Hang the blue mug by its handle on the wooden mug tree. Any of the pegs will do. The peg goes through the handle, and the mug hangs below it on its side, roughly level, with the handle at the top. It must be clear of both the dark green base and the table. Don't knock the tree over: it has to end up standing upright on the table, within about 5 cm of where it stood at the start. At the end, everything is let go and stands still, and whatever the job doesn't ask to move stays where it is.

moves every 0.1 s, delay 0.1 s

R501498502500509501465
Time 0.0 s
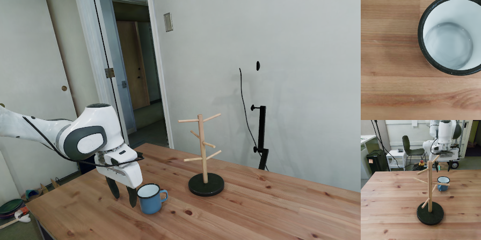C516 R437610402501600506580503440080e368507308

R503497505500517501465
R504495507499524501481
R505494510499527502500
R506493511499528502500
R506493512499529503500
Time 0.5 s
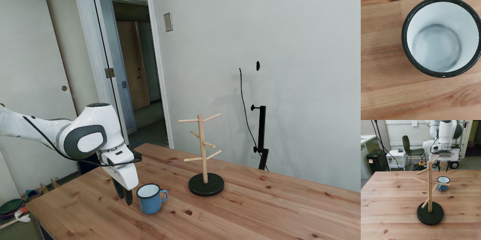C516 R438610403502600506564503423046e368507309

R506493512499529503500
R505493512499530503500
R505494512499530504500
R504494512499530504500
R504495512499529504500
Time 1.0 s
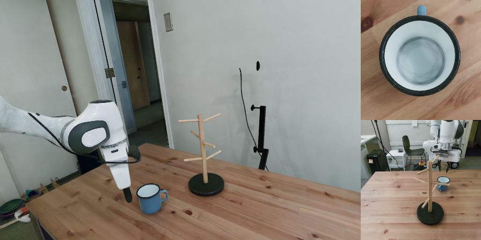C516 R440608406503600504532503405046e368507313

R504495512499529504500
R504495512499529504500
R504495512499530504500
R504495513499530503500
R504496513499530503500
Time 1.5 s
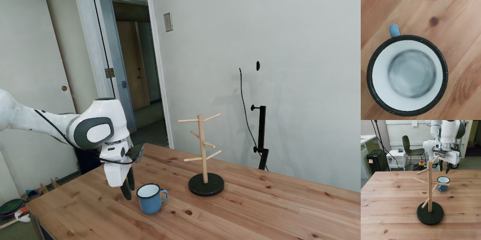C516 R441608409503600502495503400046e370507316

R504496512499529503500
R504496512499529503500
R505497511499529503500
R505497511499530503500
R505498511499530503500
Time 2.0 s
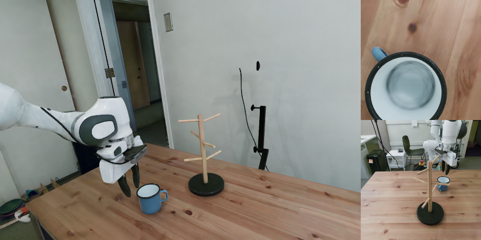C516 R443607412502600501459502409046e372507320

R505498511499529502500
R504497509499520502500
R502497506499512502500
R502496504499506502500
R501496502499504501500
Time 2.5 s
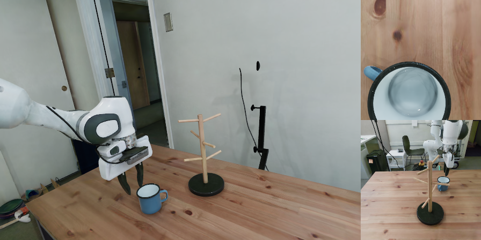C516 R444608415501600501437502423046e374507322

R501496502499503501500
R501496502
R501496502
R501496502
R501496502
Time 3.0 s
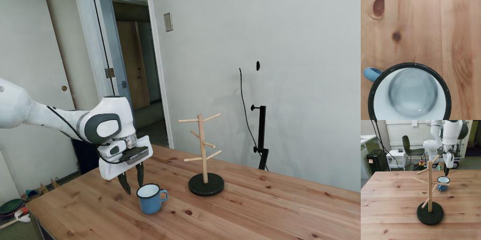C516 R444608415501600501436501424046e375507323

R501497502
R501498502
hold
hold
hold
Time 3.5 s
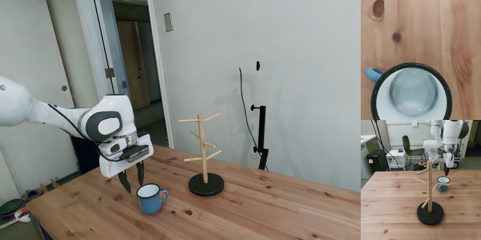C516 R444607416500600500434500425046e375507323

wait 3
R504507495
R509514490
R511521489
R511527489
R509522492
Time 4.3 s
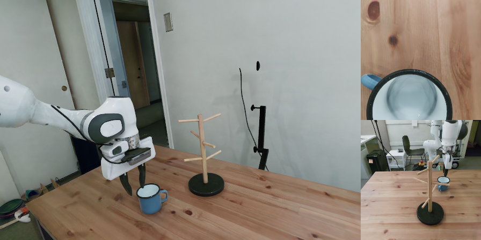C516 R446609414499600499433499426046e376507324

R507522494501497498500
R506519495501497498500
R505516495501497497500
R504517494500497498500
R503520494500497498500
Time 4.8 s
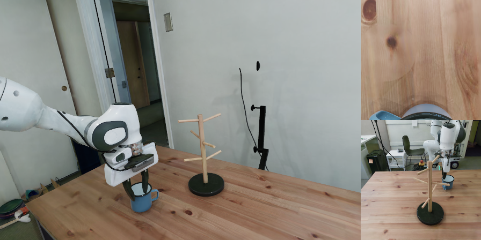C516 R447614413498600500432499426046e379507325

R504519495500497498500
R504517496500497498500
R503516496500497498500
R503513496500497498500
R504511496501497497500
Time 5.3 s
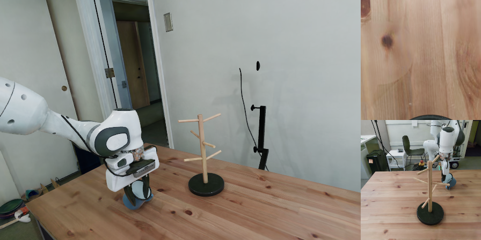C516 R447620413497600499433498426046e381507326

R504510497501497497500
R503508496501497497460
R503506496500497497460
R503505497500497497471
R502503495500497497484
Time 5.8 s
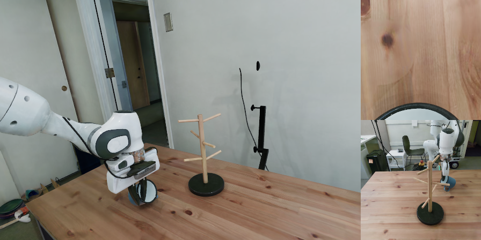C516 R447620413498600500433498426017e382507327

R501505493500497498485
R501505493500498498485
R501505493500498498490
R501505493500498498490
R501505493500498498490
R501505493500498498490
R501505493500498498490
R501505493499498498490
R500505493499498498490
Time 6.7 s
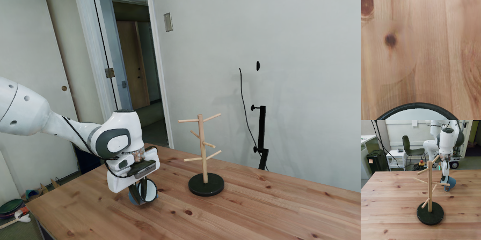C516 R448620414499600500433499426016e382507327

R500505493499498498490
R500505493
R500500494
R500495495
R500489496
R500483498
R500479498
R500476499
R499479498
R499483497
R499486497
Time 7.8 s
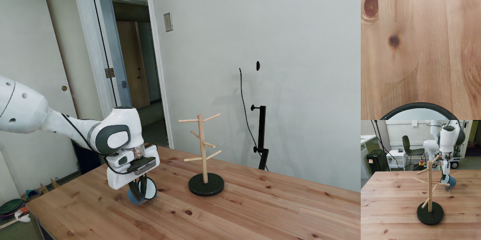C516 R448617414499600500433499426014e381507327

R499486497
R499487497
R500489498
R500491498
R500492498
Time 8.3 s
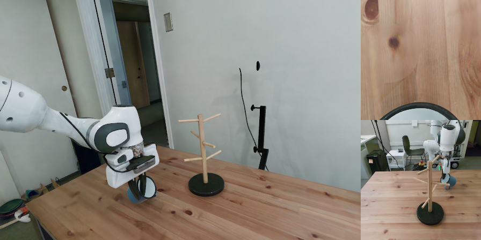C516 R448616414499600500433499426014e380507326

R500492498
R500492498
R500492498
R500492498
R500494499
R500496499
hold
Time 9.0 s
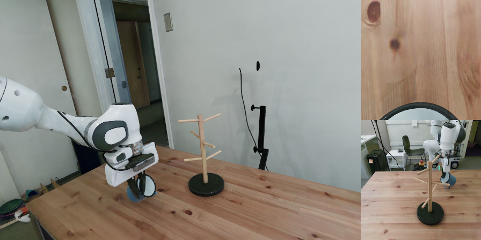C516 R448614413500600499434500425014e379507325

hold
R500502501
R500502501
R500502501
R500502501
R500502501
R500502501
R500502501
R500502501
R500502501
R501501500497500493490
R502500500493500486490
R501499500491501480490
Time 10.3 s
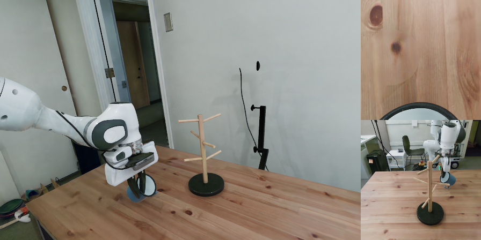C516 R449613412505600496436500423014e378507325

R499499503491502477490
R499498502491502475490
R501498499492502475490
R503499497492502475490
R505499494491502475490e458508520
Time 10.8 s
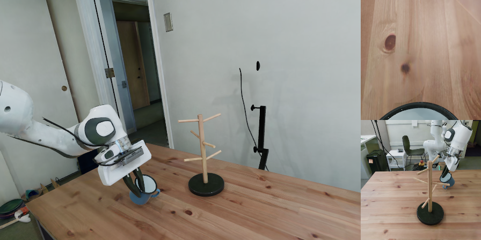C516 R449613413532593483438507422014e375507327

R506499492491503474490
R508499490489503472490e409531546
R510499488488502469490e395544553
R509503486487503467490e389559557
R509506484487503469490
